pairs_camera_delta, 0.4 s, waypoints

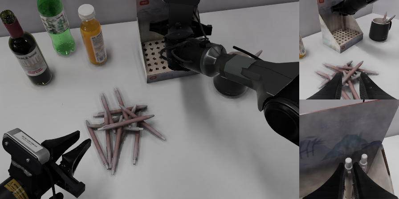R 79 -205 771, 8 -50 86, 100 9 -5, 9. L -132 79 566, 56 -51 65, 81 51 -30, 21. Camera 697, 0 -50 -87

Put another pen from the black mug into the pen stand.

R: position x=-2 y=+3 z=+4 rotation rx=-0.1 ry=+0.1 rz=-0.1 grip=+15 | L: position x=+0 y=+1 z=+0 rotation rx=+0.2 ry=+0.2 rz=+0.2 grip=-1
